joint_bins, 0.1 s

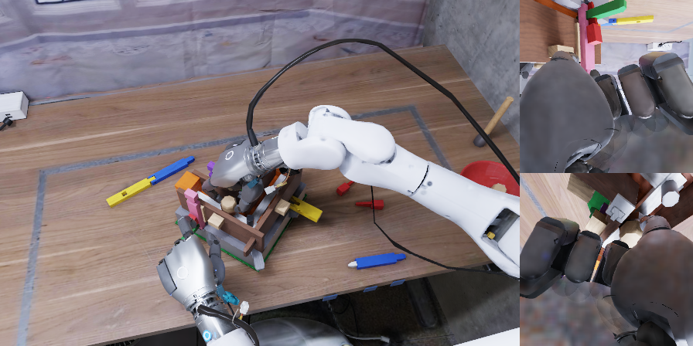R joints -19 -37 -50 -110 -35 7 52, 475 56 146, -4 5 -100, -72 -69 -1, 29, tips -31 -139 247, -31 -179 250, -8 -135 151, 11 -139 143, 32 -146 135. L joints 86 16 41 -127 68 54 28, 421 120 158, 77 -18 -61, 54 70 47, 25, tips -21 150 239, -20 182 240, 0 141 147, 18 144 139, 35 150 128. Camera 48 86 883, 55 -12 -83, -21 -98 0

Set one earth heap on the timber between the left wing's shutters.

128 128 127 129 127 129 126 0 128 128 128 128 128 128 128 128 128 128 128 128 128 128 128 128 128 128 128 128 128 128 66 128 128 128 128 128 128 128 128 128 128 128 128 128 128 128
